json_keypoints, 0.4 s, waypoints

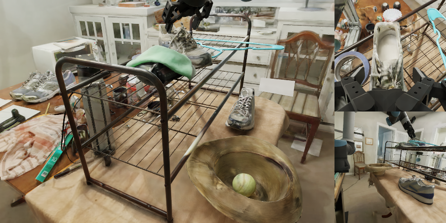R 636 -136 419, 48 -31 -82, -54 -84 1, 85. Camera 279 522 553, 47 -73 -50, -85 -52 -3
{"arm": {"points": [577.7, -98.2, 516.9, 663.9, -91.9, 418.6, 607.4, -180.1, 419.2]}}

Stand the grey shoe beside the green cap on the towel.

{"arm": {"points": [588.8, -102.6, 493.2, 675.1, -97.1, 394.8, 617.6, -184.8, 395.4]}}
